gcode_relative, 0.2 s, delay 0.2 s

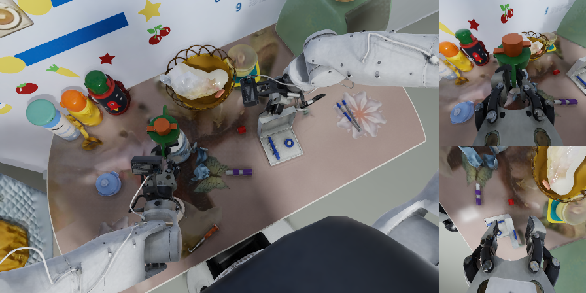R 413 -290 191, 19 41 -89, 90 -44 -1, 59. L 442 15 209, 84 -47 -27, -50 -87 -2, 9. Camera 213 -20 914, 22 -14 -97, -54 -84 0

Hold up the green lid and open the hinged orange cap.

T1 G91 G1 X3.1 Y23.7 Z15.8 A4.7 B0.6 C-3.7 S59.7
T2 G91 G1 X2.1 Y1.7 Z8.6 A2.2 B2.5 C-4.4 S0.0
